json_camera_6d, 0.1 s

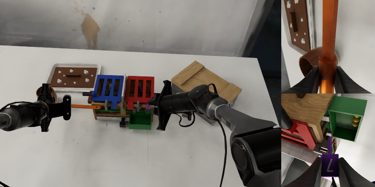R 34 48 830, -62 15 77, -16 94 -30, 21. L -328 43 888, -11 -7 99, -5 100 7, 19. Camera 821, 0 -64 -77
{"right": {"position": [0.034, 0.048, 0.830], "rotation": [0.772, 0.309, 0.555, -0.158, 0.939, -0.304], "gripper": 0.021}, "left": {"position": [-0.328, 0.043, 0.888], "rotation": [0.992, 0.041, 0.117, -0.050, 0.996, 0.069], "gripper": 0.019}}

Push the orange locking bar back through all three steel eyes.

{"right": {"position": [0.027, 0.028, 0.826], "rotation": [0.679, 0.496, 0.542, -0.273, 0.855, -0.440], "gripper": 0.000}, "left": {"position": [-0.330, 0.034, 0.884], "rotation": [0.991, 0.027, 0.134, -0.040, 0.995, 0.096], "gripper": 0.000}}
